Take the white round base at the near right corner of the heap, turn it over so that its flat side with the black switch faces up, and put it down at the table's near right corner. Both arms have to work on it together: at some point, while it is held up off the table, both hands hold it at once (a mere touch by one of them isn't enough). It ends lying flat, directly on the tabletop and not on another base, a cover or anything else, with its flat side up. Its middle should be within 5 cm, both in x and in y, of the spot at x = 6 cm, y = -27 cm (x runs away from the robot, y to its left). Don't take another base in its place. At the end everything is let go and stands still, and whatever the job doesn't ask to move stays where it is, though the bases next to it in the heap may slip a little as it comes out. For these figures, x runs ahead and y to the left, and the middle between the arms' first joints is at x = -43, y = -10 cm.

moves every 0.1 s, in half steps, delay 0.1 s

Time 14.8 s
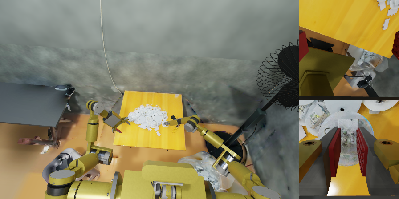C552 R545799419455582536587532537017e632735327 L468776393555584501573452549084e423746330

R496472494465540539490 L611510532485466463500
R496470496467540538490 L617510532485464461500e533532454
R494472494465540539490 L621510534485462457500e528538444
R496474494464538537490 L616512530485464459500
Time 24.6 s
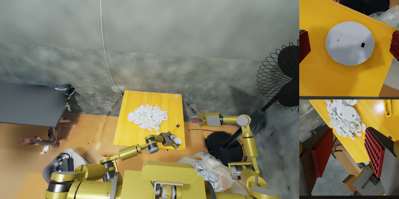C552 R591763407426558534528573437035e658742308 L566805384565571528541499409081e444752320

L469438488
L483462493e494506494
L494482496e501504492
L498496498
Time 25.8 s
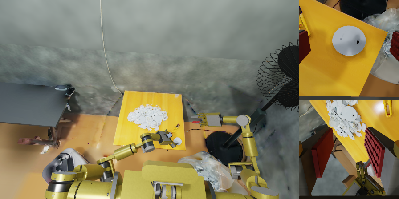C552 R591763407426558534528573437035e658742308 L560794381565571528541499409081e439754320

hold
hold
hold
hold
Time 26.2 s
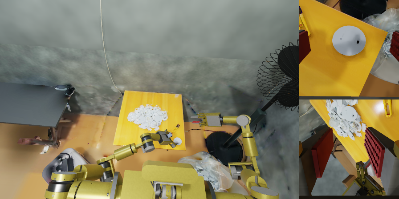C552 R591763407426558534528573437035e658742308 L560794381565571528541499409081e439754320

done
